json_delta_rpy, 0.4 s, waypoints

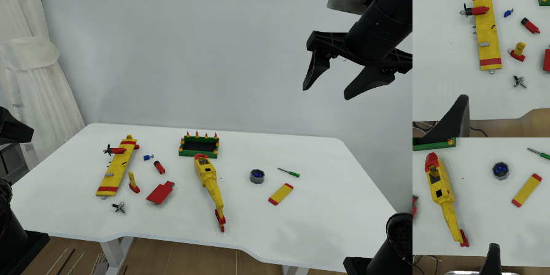R 204 -227 393, 48 17 -86, -2 -98 -20, 67. L 81 304 343, 75 -3 -66, -4 -100 0, 100. Camera -175 -57 511, 85 9 -52, 11 -99 0

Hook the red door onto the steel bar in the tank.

{"right": {"position": {"x": 98.8, "y": 127.0, "z": -63.7}, "rotation": {"roll": -1.6, "pitch": 11.1, "yaw": -6.9}, "grip": 0.65}}
